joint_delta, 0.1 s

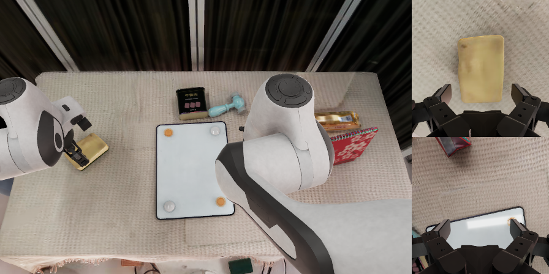R joints 11 10 10 -127 -3 137 69, 511 -50 159, 1 -1 -100, -100 1 -1, 85. L joints 14 19 7 -133 -5 152 17, 488 440 58, 0 0 -100, -60 -80 0, 85. Camera 260 47 847, 39 4 -92, 15 -99 3

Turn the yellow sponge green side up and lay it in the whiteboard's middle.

R500498500499499497501500 L500524498511494513496500
